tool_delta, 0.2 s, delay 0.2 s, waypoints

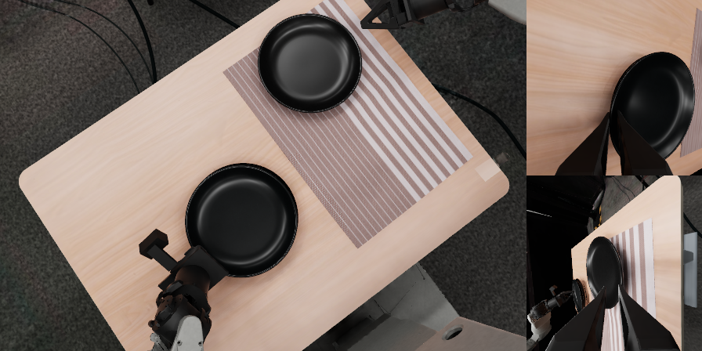R 217 844 440, -81 58 -10, 52 79 32, 19. L -105 874 -4, 1 88 47, 72 -33 61, 12. Camera 917, 1 99 16, 100 -1 0

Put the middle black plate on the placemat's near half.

R500495487500499501501 L499498501501499501488
